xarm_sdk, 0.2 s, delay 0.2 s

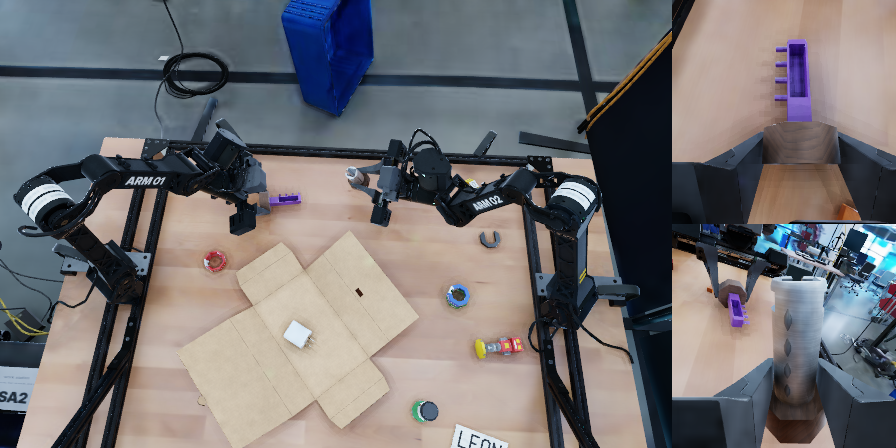R 268 -25 80, 29 92 -27, 92 -19 35, 28. L 222 189 25, 10 -60 -80, -99 -16 0, 46. Camera -224 7 992, 38 1 -92, 5 -100 1
right.set_servo_cartesian([268.5, -25.1, 80.3, 127.4, -64.1, 127.7])
right.set_gripper_position(296)
left.set_servo_cartesian([222.2, 188.6, 25.1, 179.7, -37.1, -80.4])
left.set_gripper_position(489)

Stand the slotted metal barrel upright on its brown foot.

right.set_servo_cartesian([261.7, -26.4, 70.3, 153.5, -79.4, 106.4])
right.set_gripper_position(0)
left.set_servo_cartesian([222.2, 188.6, 25.2, 179.8, -37.1, -80.4])
left.set_gripper_position(0)
